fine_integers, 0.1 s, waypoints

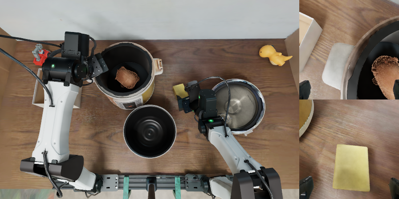R 396 -164 102, 70 28 -66, 36 -93 -2, 81. L 448 235 271, 45 15 -88, 43 -90 6, 87. Camera 156 0 858, 27 1 -96, 0 -100 -1
39572,-16435,10216,-26768,-4886,-12068,8081,44758,23529,27123,-29226,-6846,-7530,8723

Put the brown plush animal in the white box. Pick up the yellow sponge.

39560,-16509,10236,-26755,-4929,-12071,8140,44594,18381,27203,-28521,-9330,-8086,8806
